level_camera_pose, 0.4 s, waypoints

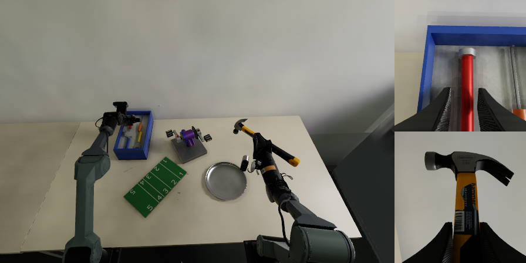R 234 614 479, -12 -1 99, 0 -100 -1, 25. L -384 802 751, -1 77 63, 100 0 2, 25. Camera 895, 0 77 64, 100 0 0
R559653370488499599500400499025 L404701438499577563600500502025

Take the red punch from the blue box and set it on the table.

R559653370489499599500400499000 L405704438499577564600500502024
